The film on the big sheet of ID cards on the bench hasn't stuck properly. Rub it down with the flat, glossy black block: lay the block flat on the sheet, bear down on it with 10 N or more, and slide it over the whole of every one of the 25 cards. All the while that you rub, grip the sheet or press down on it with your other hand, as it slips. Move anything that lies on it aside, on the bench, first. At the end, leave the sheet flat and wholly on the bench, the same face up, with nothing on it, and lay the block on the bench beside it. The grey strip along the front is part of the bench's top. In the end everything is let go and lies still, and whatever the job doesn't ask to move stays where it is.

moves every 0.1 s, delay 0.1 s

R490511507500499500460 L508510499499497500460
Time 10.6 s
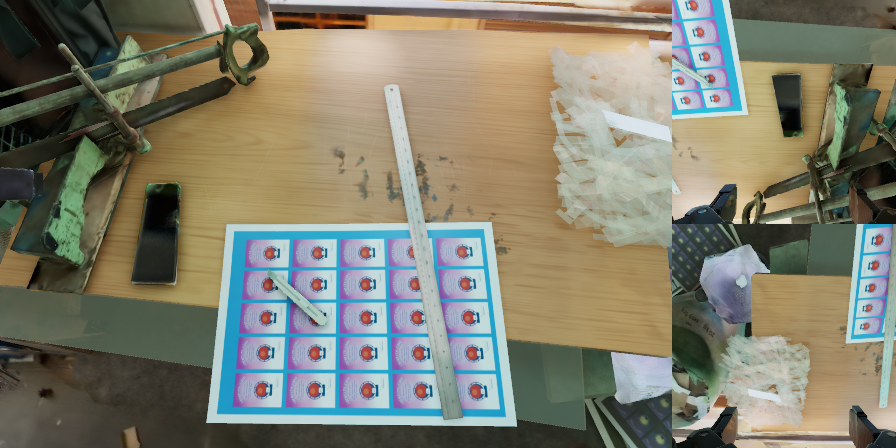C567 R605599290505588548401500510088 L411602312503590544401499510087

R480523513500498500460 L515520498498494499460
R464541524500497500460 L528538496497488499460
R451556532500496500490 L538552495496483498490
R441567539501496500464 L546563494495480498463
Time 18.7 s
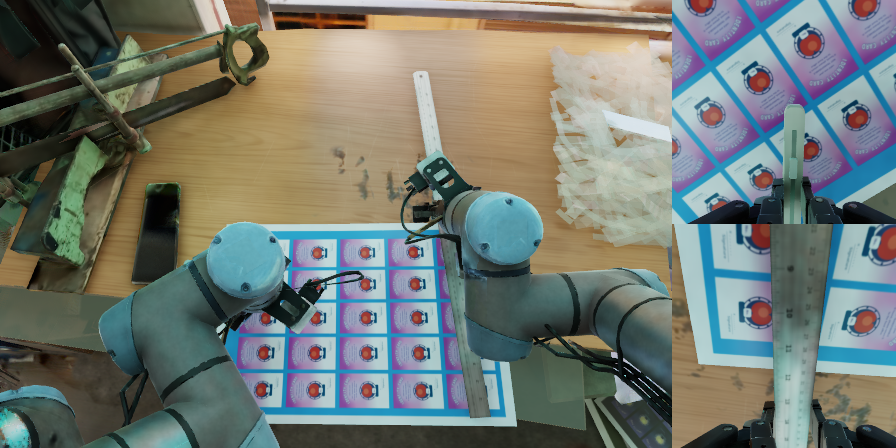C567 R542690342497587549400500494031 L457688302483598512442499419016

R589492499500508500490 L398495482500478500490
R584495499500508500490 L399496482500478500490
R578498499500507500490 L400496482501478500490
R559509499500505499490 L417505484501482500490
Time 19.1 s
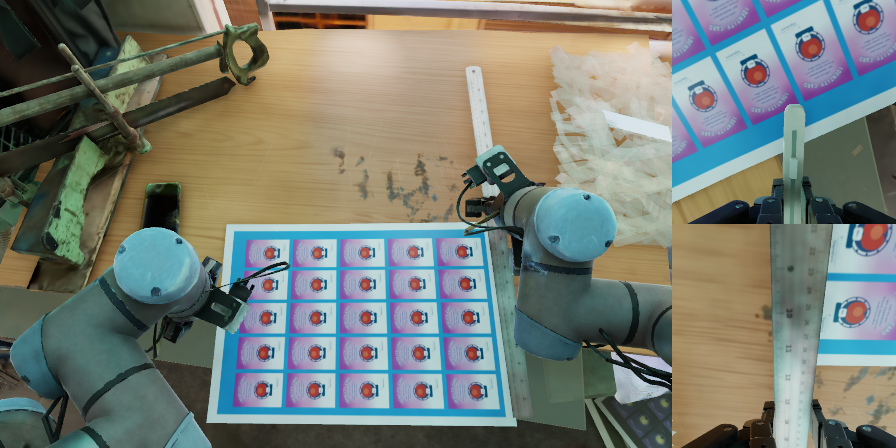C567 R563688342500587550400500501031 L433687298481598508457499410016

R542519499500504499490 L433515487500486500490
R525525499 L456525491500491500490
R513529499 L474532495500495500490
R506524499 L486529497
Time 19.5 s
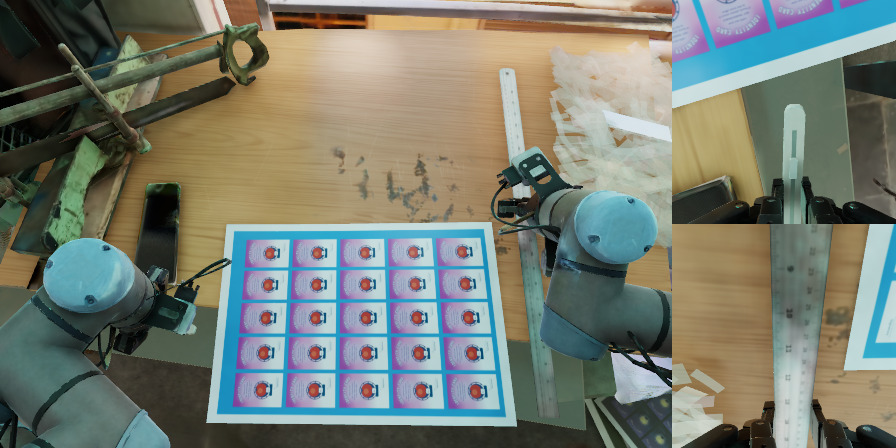C567 R574691342503587550400500505031 L416690294480598506469500405016

R503519500 L493523499
R501512500 L496515500
R501507500 L498508500
R500504500 L499504501
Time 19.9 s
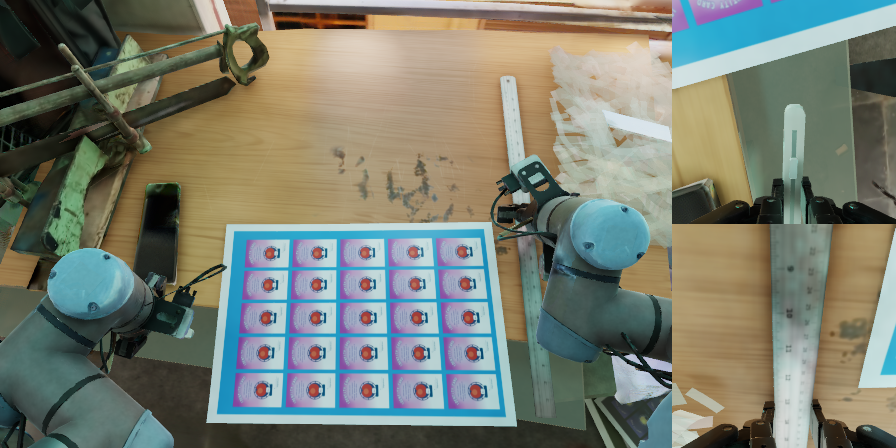C567 R575696342503587550400500505031 L414696294480598506471500404016

L499502501
hold
hold
hold
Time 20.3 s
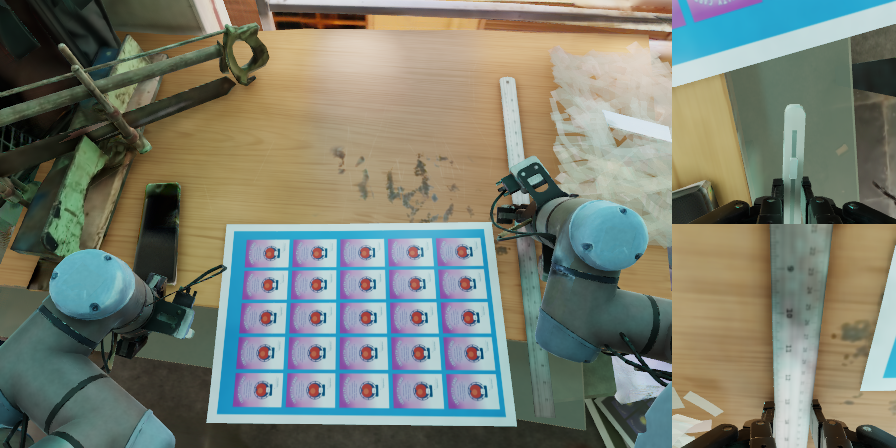C567 R575697342503587550400500505031 L413697294480598506471500404016

hold
hold
R500499499500500500514 L501499500500500500529
R500499500500500500513 L501499500500500500529
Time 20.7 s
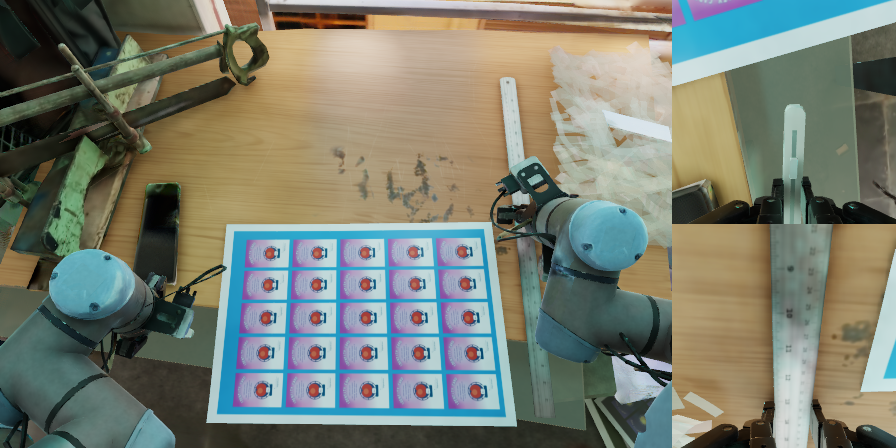C567 R576697342503587550400500505031 L413697294480598506471500404016

R500499500500500500513 L501499500500500500529
R500499500500500500513 L501499500500500500529
R500484500500500500513 L501488500500500500527
R499469500 L501477500500499499512
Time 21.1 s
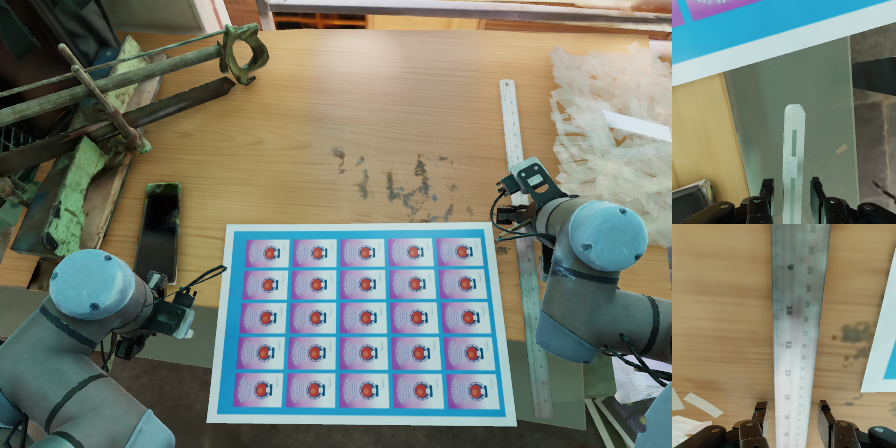C567 R575697342503587549400500505043 L413697294480598506471499404038

R478461497501499500460 L500468507502504501540
R456458495502499500460 L499461513504508502540
R432468491503499500460 L497467522507516505540
R415479489503499500490 L496475529510524507540
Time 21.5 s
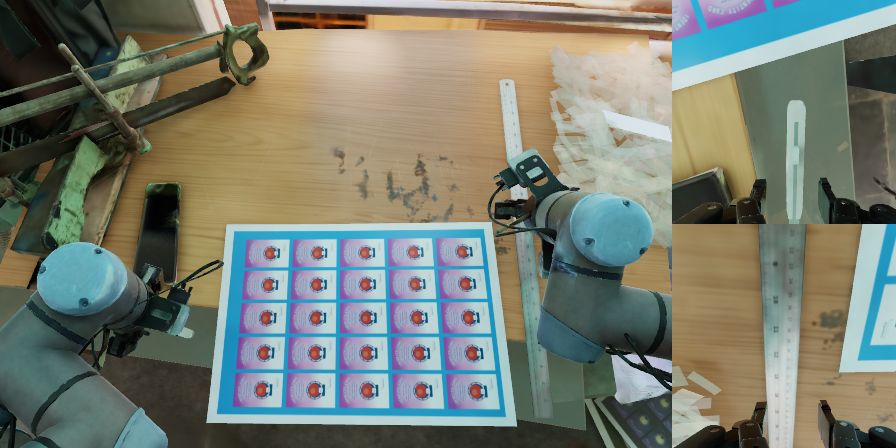C567 R571689341503587550400500505039 L413690295479598508468501405048

R405488487504499500465 L496484535512530509537
R399495486504499500480 L496491540513533510522
R396497486504499500494 L495496542514535511509
R394500486504498500500 L495498543514535512500
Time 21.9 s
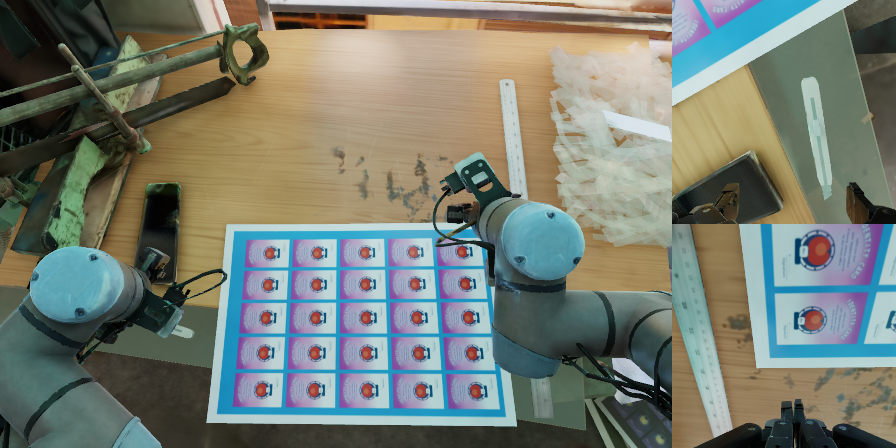C567 R549685338503585552400501504003 L413685303476595522448506415085

R394501485503498500500 L495499543515536512500
R393501485504498500500 L495500544515536512500
R396502485503499500500 L495500544515536512500
R399503485503499500500 L494500543514536512500
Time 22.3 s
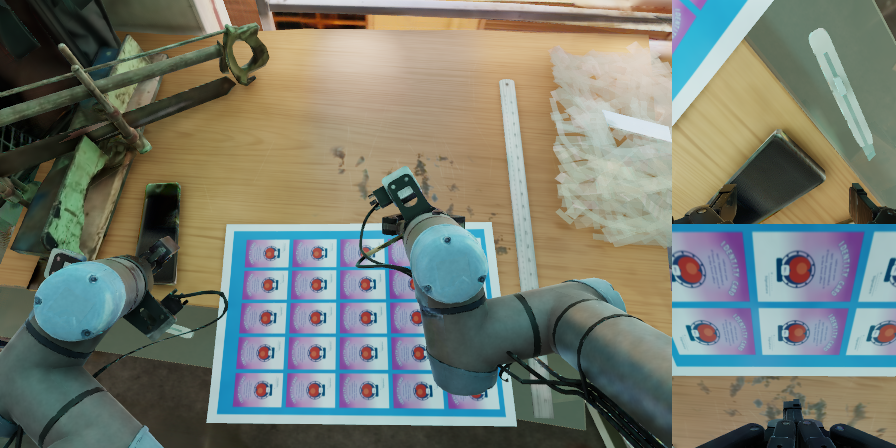C567 R524685335502584555400501502000 L412685314477589540424510436088

R419513488 L494499543514536512500
R438523491 L494499543514536512500
R460531494 L494499542515535512500
R477536497 L494500541515534512500
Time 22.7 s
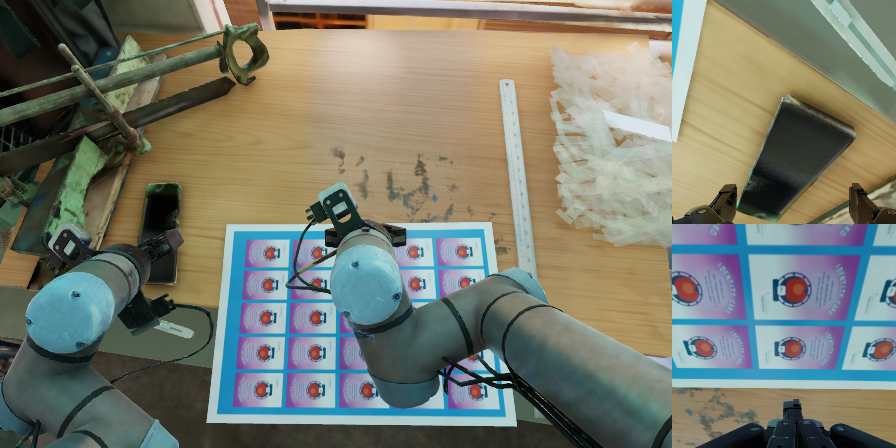C567 R504688332501583556400501502000 L411685325484581556408508462088

R488531499 L495500535513530511500
R494525500 L495500530511526509500
R497516500 L496500521508518507500
R498510500 L497500513505511504500
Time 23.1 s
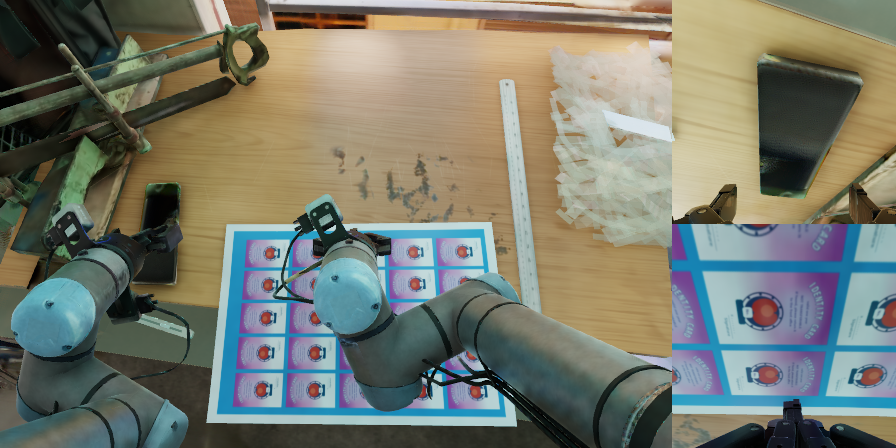C567 R499695331501582557400501502000 L410685334494573568401503488088

R499506500 L498500507503506503500
R499503500 L499500503501503501500
R500502501
hold
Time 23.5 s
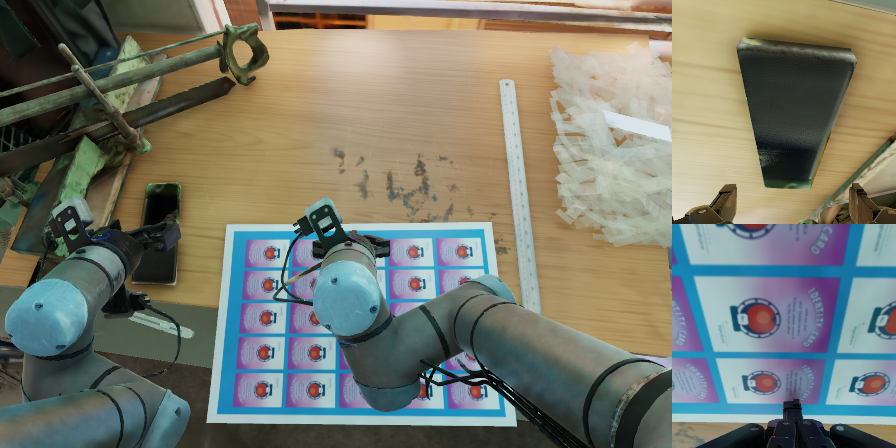C567 R499697331501582557400501502000 L410684337497571571400500495088

hold
hold
hold
hold
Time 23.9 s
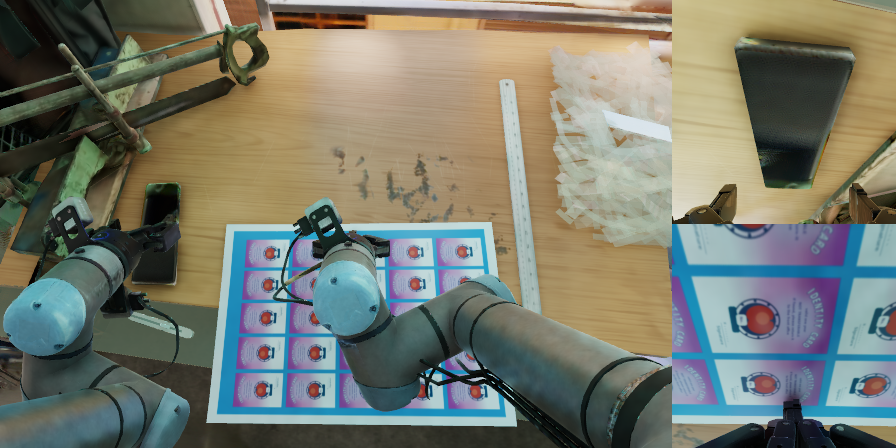C567 R499697331501582557400501502000 L410685337497571570400500496088

R500500500
R500502500
R500502500
R500503500
R500503506
R499503511
R499503517
R499503520
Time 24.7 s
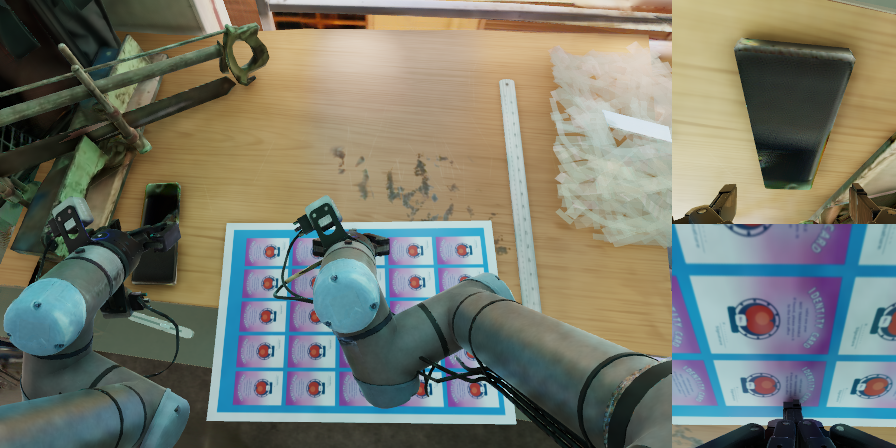C567 R499697333501582557400500502000 L410685337497571570400500496088

R499503522
R500503523
R500503523
R500503519
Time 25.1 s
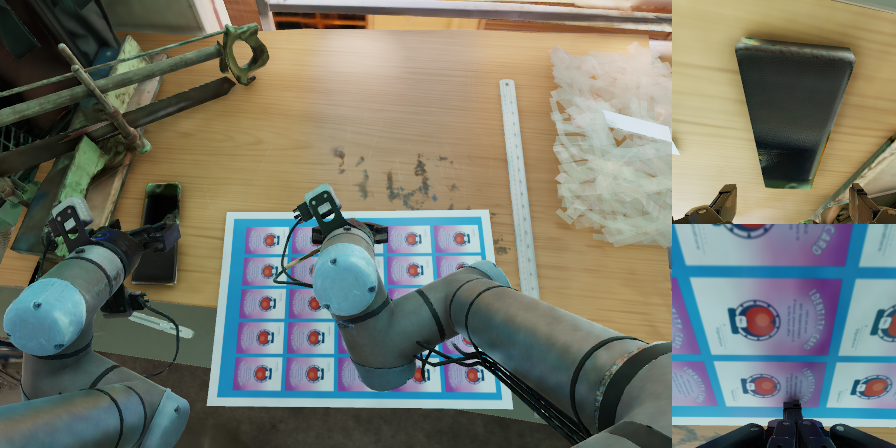C567 R499697338501582557400500502000 L410685337497571570400500495088

R500503519
R500504520
R499504521
R499504522
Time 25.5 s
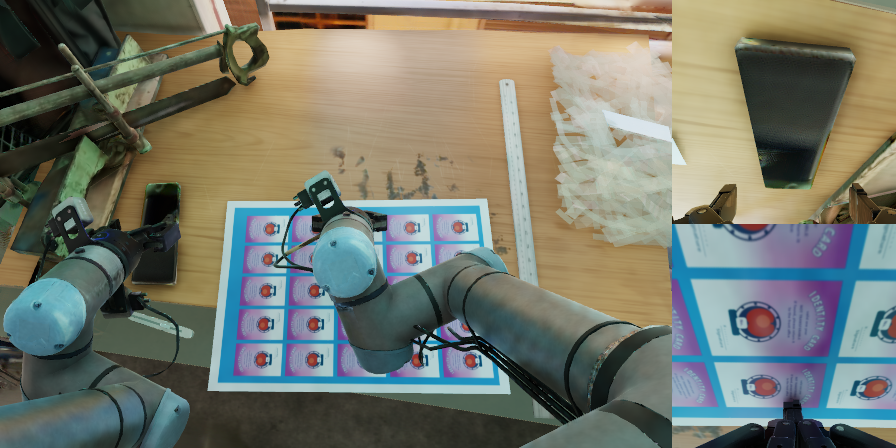C567 R499697344501582557400500502000 L410685337497571570400500495088

R499504522
R500504523
R500504523
R500504519
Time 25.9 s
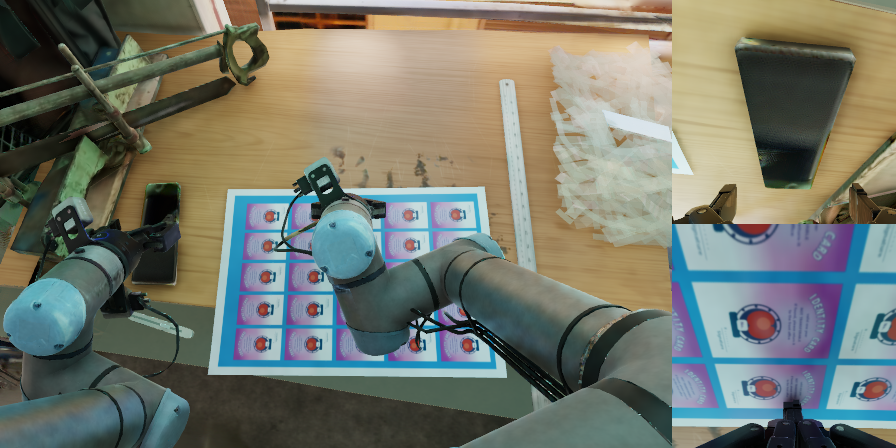C567 R498697350501582558400500502000 L410684337497571570400500495088

R500504519
R500504523
R499504529
R499504530
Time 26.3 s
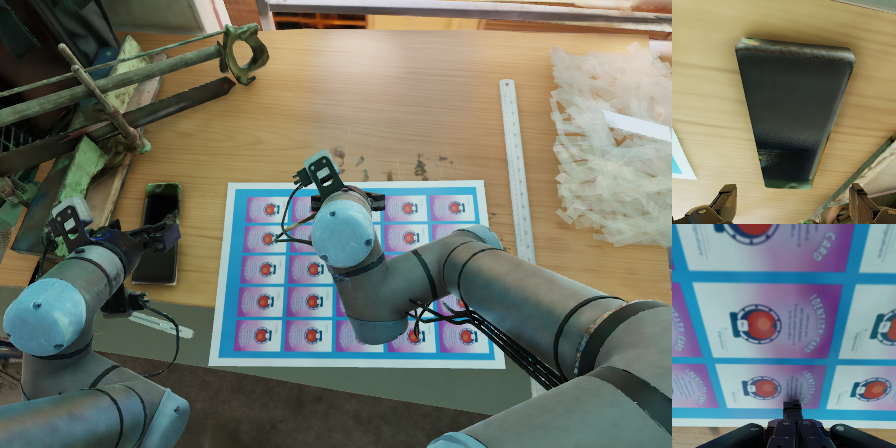C567 R498697353501582557400500502000 L410684337497571570400500496088

R499504527
R500504525
R500504524
R500504519
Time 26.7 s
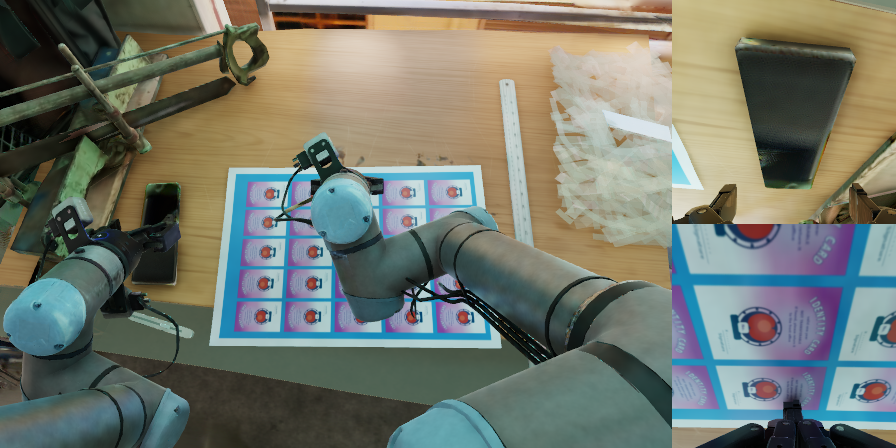C567 R498697361501582558400500502000 L410684337497571570400500496088

R500504519
R500504524
R500504525
R499504524
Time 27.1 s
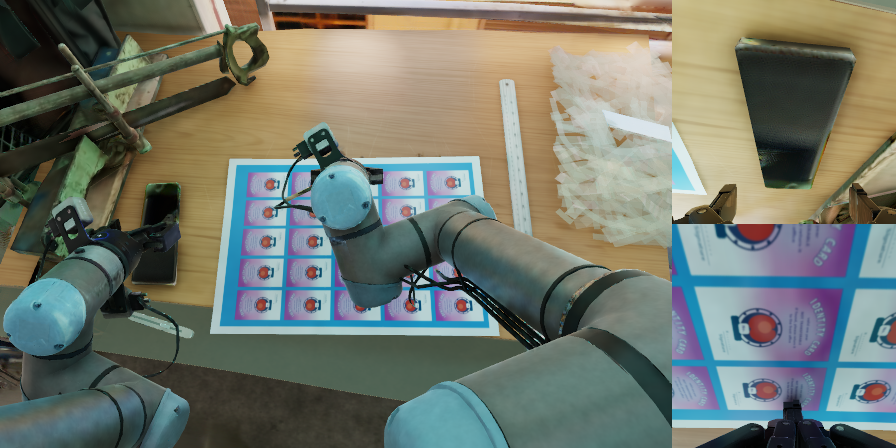C567 R498697365501582557400500502000 L410684337497571570400500496088

R499503524
R499504523
R500504522
R500504519
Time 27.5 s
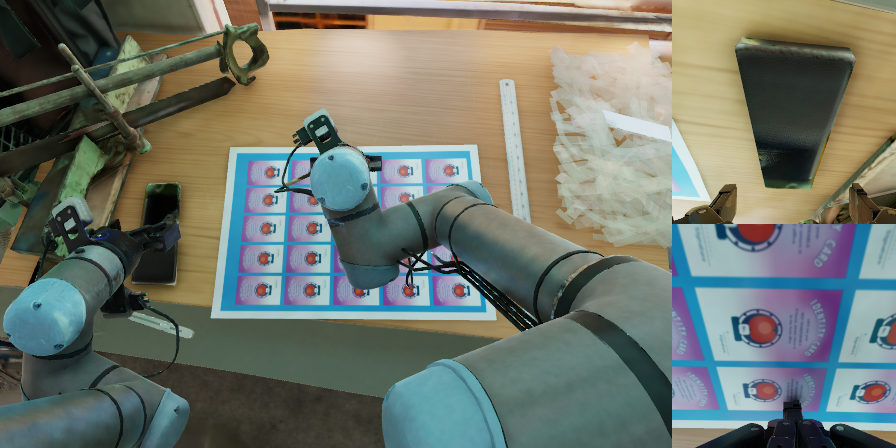C567 R497697372501582557400500502000 L410684337497571570400500496088

R500504518
R500504516
R500504515
R500504514
